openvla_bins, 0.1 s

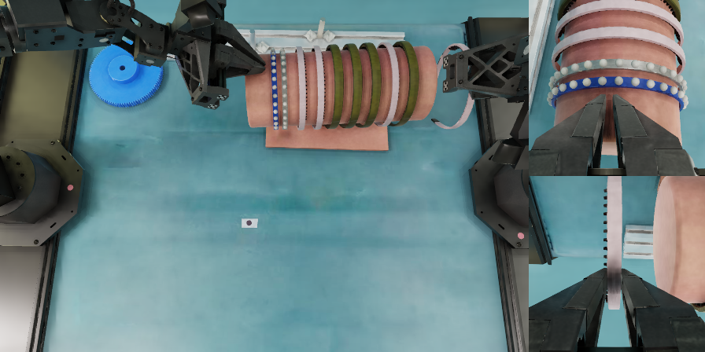R 305 -139 525, 2 -10 100, -100 3 3, 8. L -10 -165 542, 85 9 51, 5 97 -25, 0. Camera 690, -2 -26 -96

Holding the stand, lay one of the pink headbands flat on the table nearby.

129 139 125 128 123 131 0 128 128 128 127 128 128 0
